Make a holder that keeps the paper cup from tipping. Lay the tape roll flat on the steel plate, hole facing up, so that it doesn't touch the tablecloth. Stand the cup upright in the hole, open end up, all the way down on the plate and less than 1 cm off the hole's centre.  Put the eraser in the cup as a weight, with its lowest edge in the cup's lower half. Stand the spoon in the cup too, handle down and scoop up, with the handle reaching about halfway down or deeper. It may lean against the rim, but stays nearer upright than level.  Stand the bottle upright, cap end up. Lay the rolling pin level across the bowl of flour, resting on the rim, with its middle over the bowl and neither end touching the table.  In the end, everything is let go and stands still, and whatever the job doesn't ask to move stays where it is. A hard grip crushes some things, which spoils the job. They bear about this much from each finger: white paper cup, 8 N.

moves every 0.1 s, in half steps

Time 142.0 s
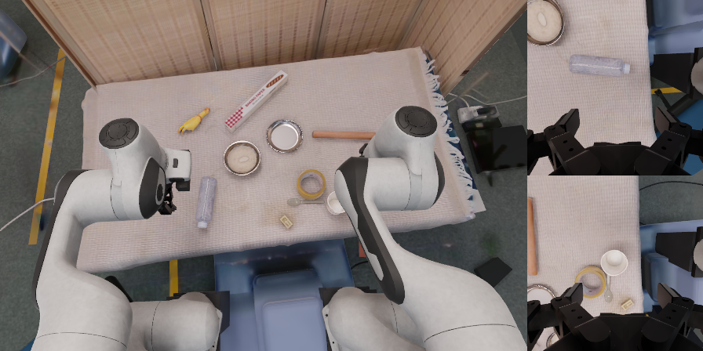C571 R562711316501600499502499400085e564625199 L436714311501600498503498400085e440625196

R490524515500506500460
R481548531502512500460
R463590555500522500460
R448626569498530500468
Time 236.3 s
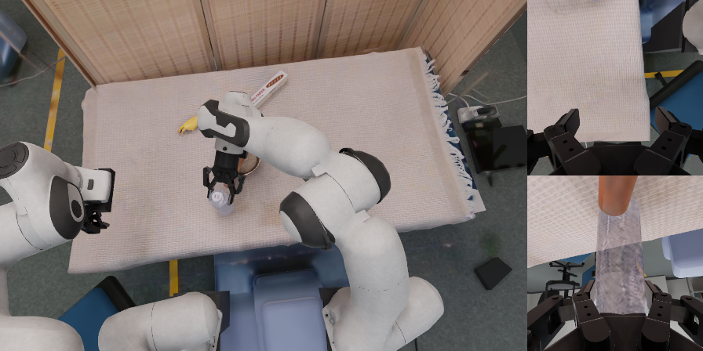C571 R460757316480555419597497474054e530651291 L397706299501600502503501400085e442629188

R485462479492494511490
R487464478492494509490
R487464478491494509490
R487464478491494509490
R487464478491494509490
R488464476491494509490
R488464476491494509490
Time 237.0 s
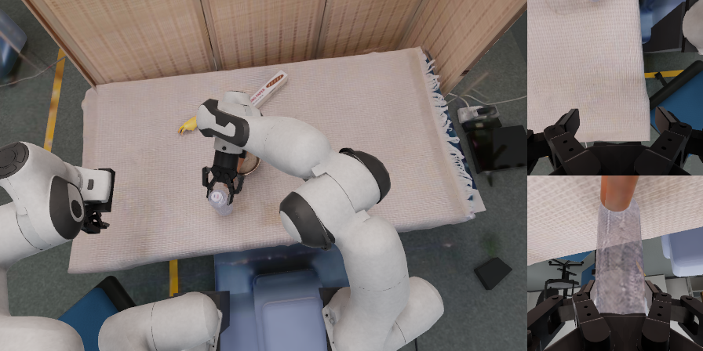C571 R460756316480554418597497475054e530652291 L397706299501600502503501400085e442629188

R489470482492496509490
R492474485495498507490
R494474485495498507490
R494474485495498507490
R494474485495498507490
R494474485495498507490
R494474485495498507490
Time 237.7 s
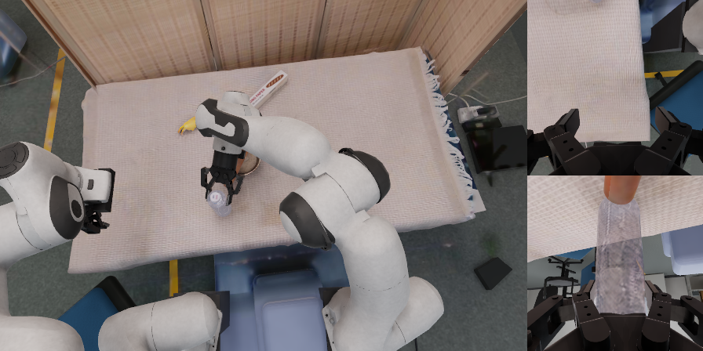C571 R459755315480553417597498475054e530652291 L397706299501600502503501400085e442629188

R496478487495498505490
R497482491
R499488496
R501490496
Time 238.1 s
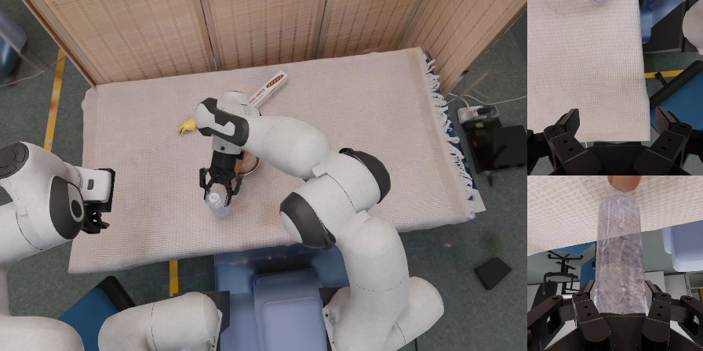C571 R459753314480551417597499476054e530651290 L397706299501600502503501400085e442629188

R500492498
R500494498
R500494498
R501500496
R501506496
R501510496
R501516496
R501522496
R500524498
R500524498
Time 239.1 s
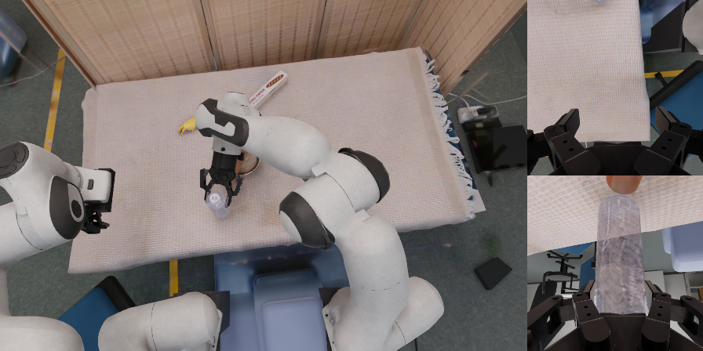C571 R459755313480551416597499476054e530652291 L397706299501600502503501400085e442629188

R500524500
R498522502
R498522502
R495522503
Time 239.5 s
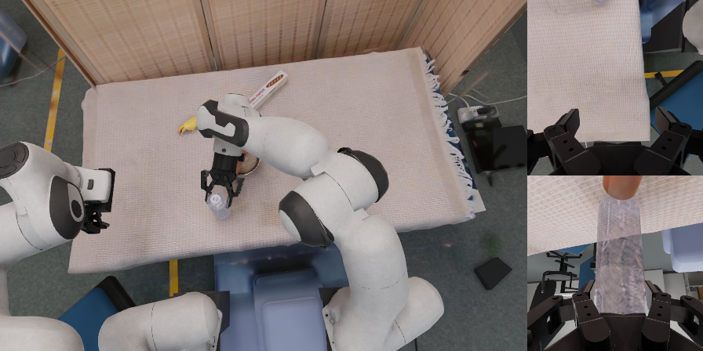C571 R459756313480550416597499477054e530653291 L397706299501600502503501400085e442629188

R495524503
R495524503
R495524503
R495524503
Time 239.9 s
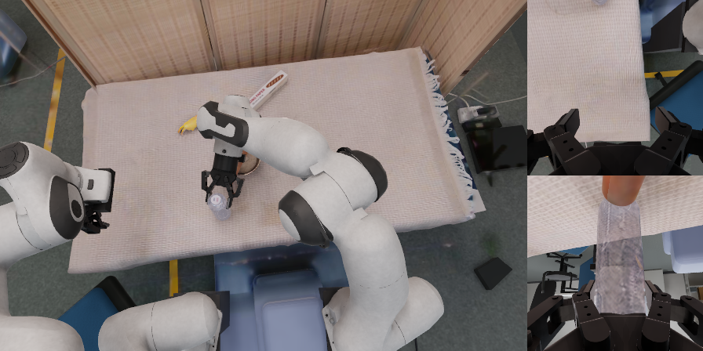C571 R459757313480550416597499477054e529653292 L397706299501600502503501400085e442629188

R495524503
R495524503
R495526505
R495528505
R495532505
R500500500500500500490
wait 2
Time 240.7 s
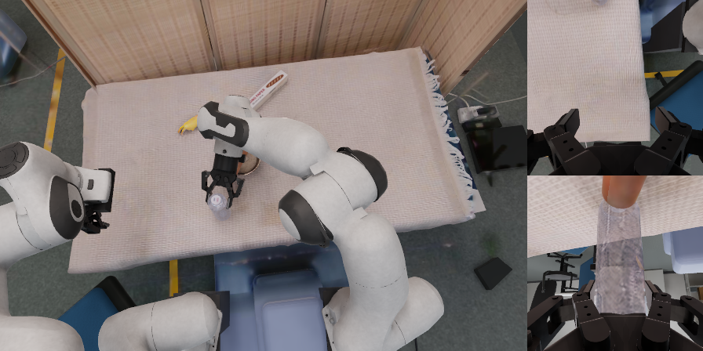C571 R459758313480550416597499476054e530654292 L397706299501600502503501400085e442629188

hold
hold
hold
R500502500500500500531
R500502500500500498531
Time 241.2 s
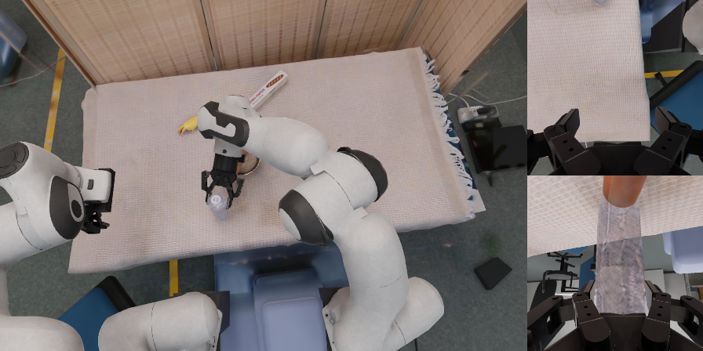C571 R459757313480549415597500476057e530654292 L397706299501600502503501400085e442629188

R502502500500500498531
R502502500500500498524
R502502500500500498516
R502502500500500498507
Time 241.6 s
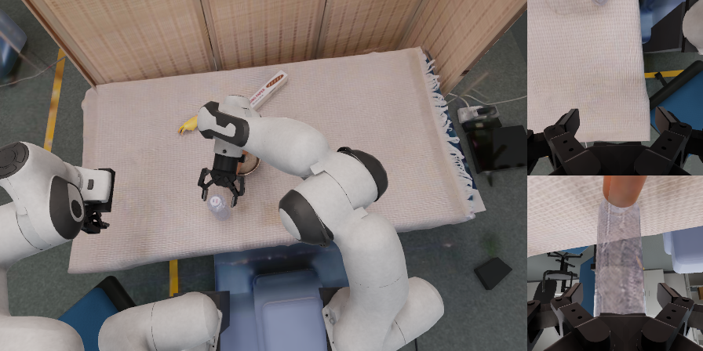C571 R459757313480549415597500476085e530654292 L397706299501600502503501400085e442629188

hold
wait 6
R506486523
R511468544
R517446572
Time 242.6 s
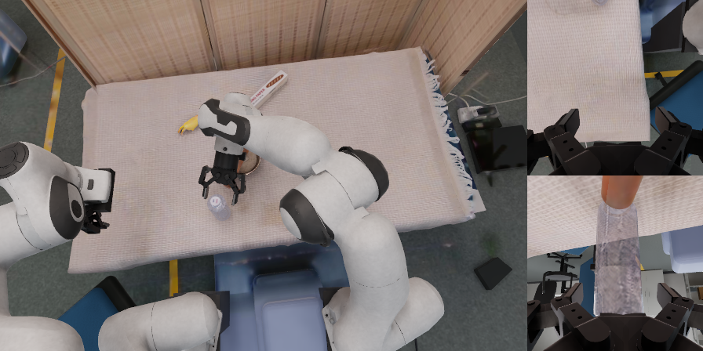C571 R460755316480550416597499476085e531654293 L397706299501600502503501400085e442629188

R520434592
R515410581
R510392562
R503396535
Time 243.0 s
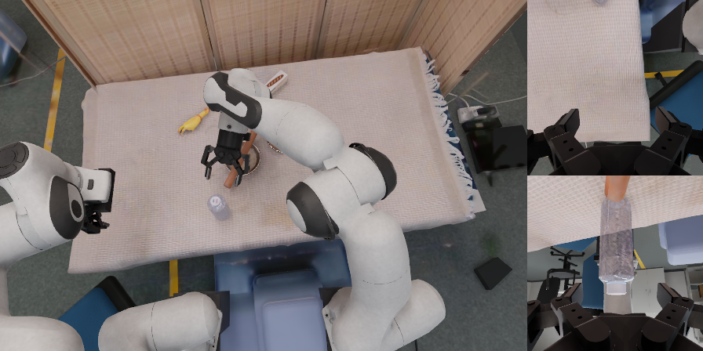C571 R464742327479550416597499475085e534654295 L397706299501600502503501400085e442629188

R496404514
R494434501
R493462495
R497482493
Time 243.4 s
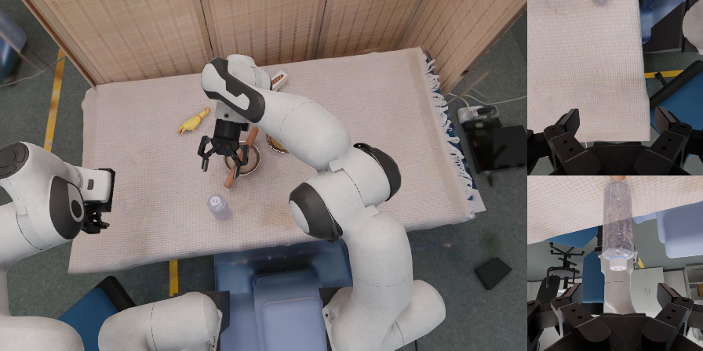C571 R463733329479550416597499476085e535652294 L397706299501600502503501400085e442629188

R499494494
R499494494
R499494496
R499494496
R499496496
R499496496
R499496496
R499496496
R499496496
R499496496
R498496498
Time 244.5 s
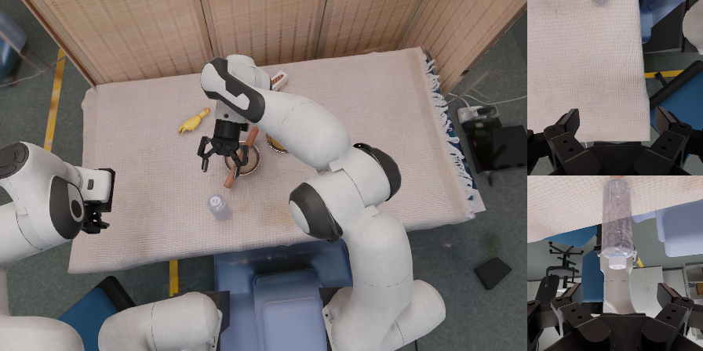C571 R463732328480550416597499476085e535652294 L397706299501600502503501400085e442629188

R498496498
hold
hold
hold
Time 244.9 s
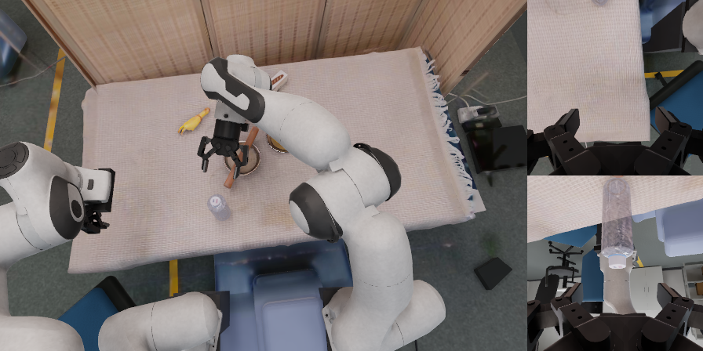C571 R463732328480550415597499476085e535652294 L397706299501600502503501400085e442629188

hold
hold
hold
hold
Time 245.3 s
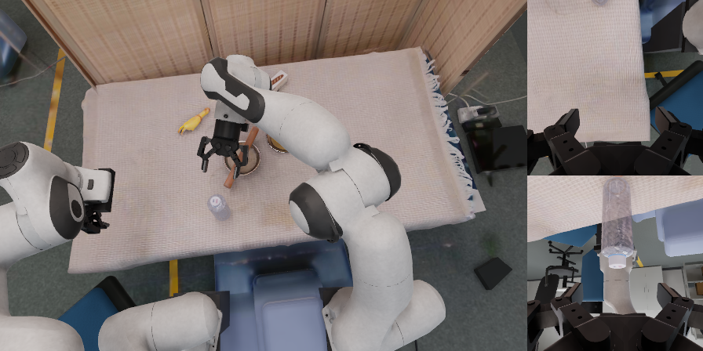C571 R463732328480550415597499476085e535652294 L397706299501600502503501400085e442629188

hold
hold
hold
hold
